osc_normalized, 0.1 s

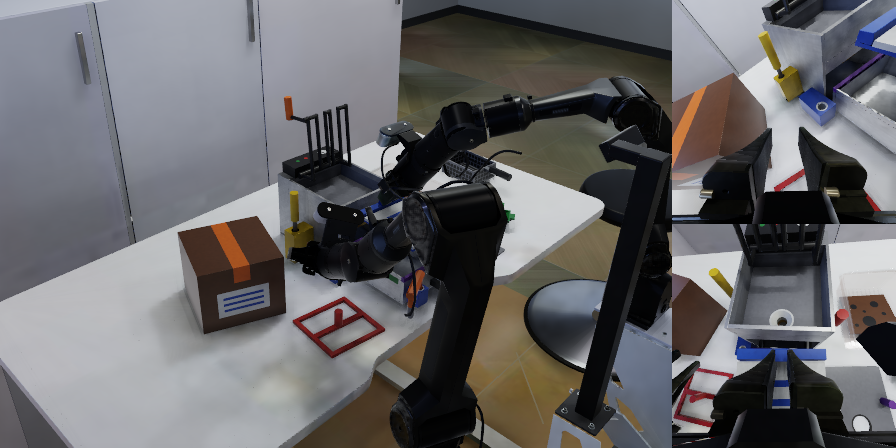R 379 -26 152, 61 10 -79, 4 -100 -9, 12. L 371 155 94, 80 -26 -54, -49 -80 -34, 31. Camera -366 801 762, 63 -58 -52, -68 -73 0

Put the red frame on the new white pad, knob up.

[0.002, 0.009, -0.044, 0.008, 0.000, -0.017, 1.00, -0.031, 0.055, -0.031, 0.055, 0.102, 0.000, 0.40]
